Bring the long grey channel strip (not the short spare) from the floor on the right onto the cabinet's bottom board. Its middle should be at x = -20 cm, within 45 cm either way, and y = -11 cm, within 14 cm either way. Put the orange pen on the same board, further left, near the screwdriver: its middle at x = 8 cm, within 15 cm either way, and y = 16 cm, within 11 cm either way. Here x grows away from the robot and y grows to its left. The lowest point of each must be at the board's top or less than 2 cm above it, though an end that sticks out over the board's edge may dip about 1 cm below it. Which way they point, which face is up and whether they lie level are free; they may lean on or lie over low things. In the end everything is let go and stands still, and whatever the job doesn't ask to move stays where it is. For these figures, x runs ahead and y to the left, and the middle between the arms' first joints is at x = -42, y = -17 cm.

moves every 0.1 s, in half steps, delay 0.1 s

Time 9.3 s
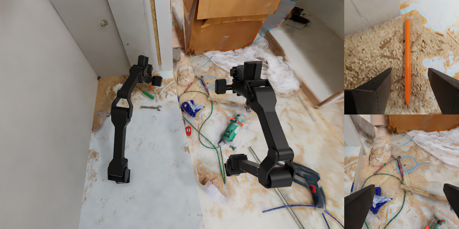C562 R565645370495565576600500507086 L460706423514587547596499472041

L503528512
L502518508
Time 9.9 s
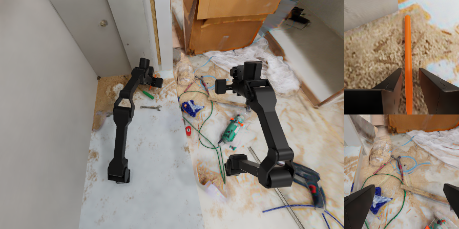C562 R565645370495565576600500507086 L461712425515587547596499471013

hold
hold
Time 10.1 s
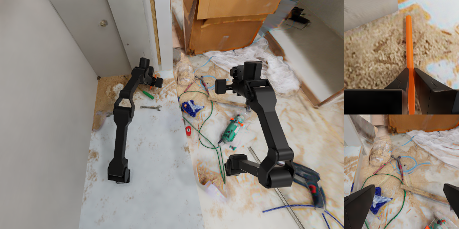C562 R565645370495565576600500507086 L461712425515587547596499471005

hold
hold
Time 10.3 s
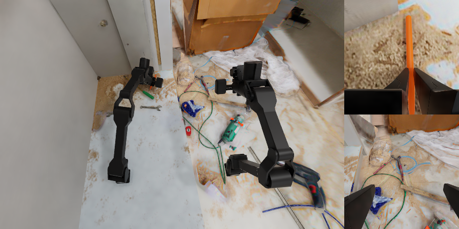C562 R565645370495565576600500507086 L461712425515587547596499471005

L498494500
L498486500
L494468498
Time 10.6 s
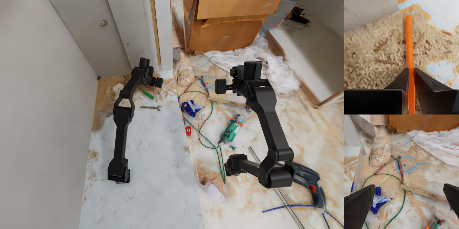C562 R565645370495565576600500507086 L461712425515587546596499471005

L490452495
L480448493500498500496
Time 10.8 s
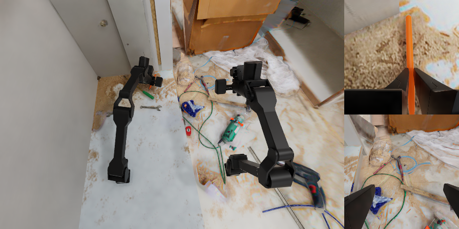C562 R565645370495565576600500507086 L460707424515587546596499472005

L475450489500496500496
L476468491
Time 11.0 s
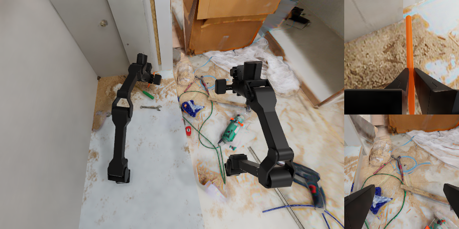C562 R565645370495565576600500507086 L458703424514587546596499472005

L482482493
L490496495
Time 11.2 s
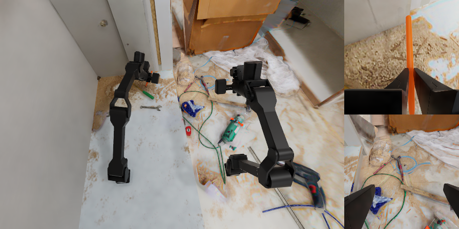C562 R565645370495565576600500507086 L455700423514587547596499474005

hold
hold
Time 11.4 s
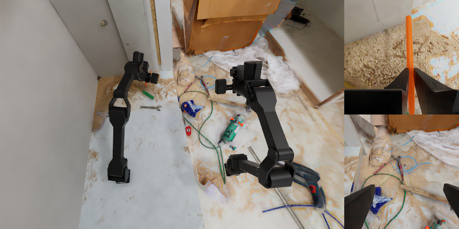C562 R565645370495565576600500507086 L455700423514588546596499474005

hold
hold
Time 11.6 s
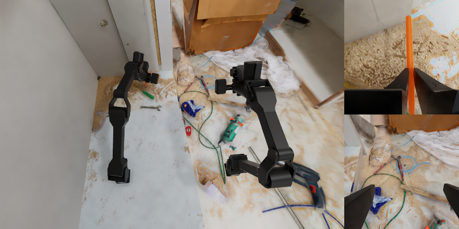C562 R565645370495565576600500507086 L455700423514588546596499474005

L490496497500498500496
L480492493500494500496
L455490482500490500496
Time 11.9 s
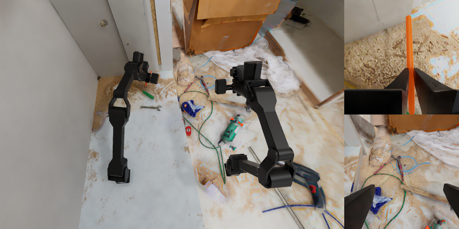C562 R565645370495565576600500507086 L454699422514588546597499474005

L433490472500488500496
L406492461500486500496
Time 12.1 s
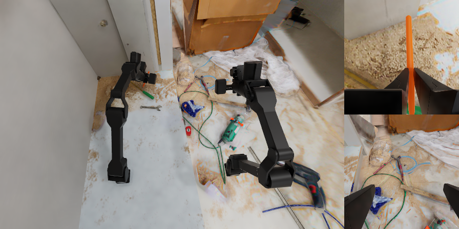C562 R565645370495565576600500507086 L447698419512588547598499478005

L388492452500484500496
L381502450500486500496
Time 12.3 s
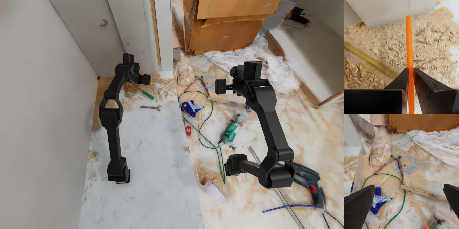C562 R565645370495565576600500507086 L439697416510588547598499483005

L386512452500490500496
L402524459
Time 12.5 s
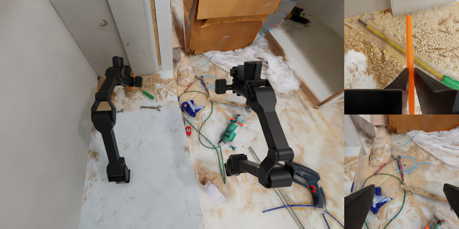C562 R565645370495565576600500507086 L427697411507587548599498488005

L414534463500496500496
L437542471
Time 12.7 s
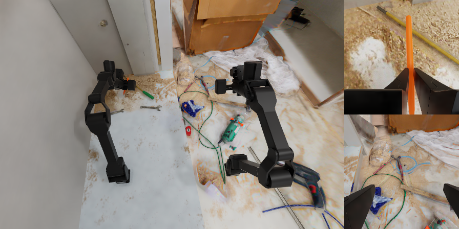C562 R565645370495565576600500507086 L418700406507587548599498489005

L451548477
L473546489
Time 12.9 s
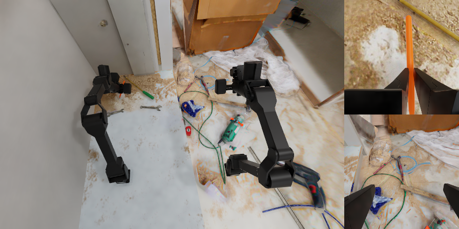C562 R565645370495565576600500507086 L412704403507587548600498490005

L484540493
L494528498
